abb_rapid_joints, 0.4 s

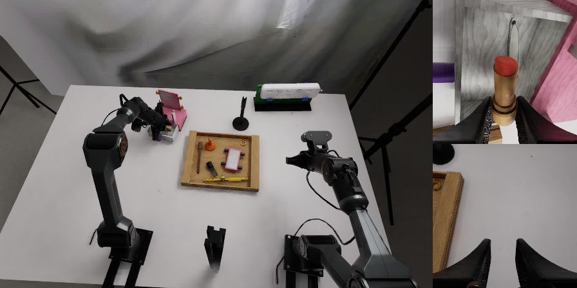R joints 2 57 -42 0 42 0, 269 -281 214, 58 5 -81, 6 -100 -2, 22. L joints 9 128 -90 -30 48 -66, 468 233 57, 23 -37 -90, 97 -2 25, 21. Camera -119 -6 930, 51 2 -86, 5 -100 0
T_ROB_R: MoveAbsJ [2.1,57.4,-41.6,0.3,41.8,-0.1], vmax, fine, tool0;
T_ROB_R: g_MoveTo 22.2;
T_ROB_L: MoveAbsJ [8.8,127.8,-89.7,-30.4,48.3,-66.1], vmax, fine, tool0;
T_ROB_L: g_MoveTo 20.8;

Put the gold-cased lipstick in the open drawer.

T_ROB_R: g_MoveTo 22.5;
T_ROB_L: MoveAbsJ [8.8,130.0,-88.2,-32.0,45.1,-64.7], vmax, fine, tool0;
T_ROB_L: g_MoveTo 32.9;
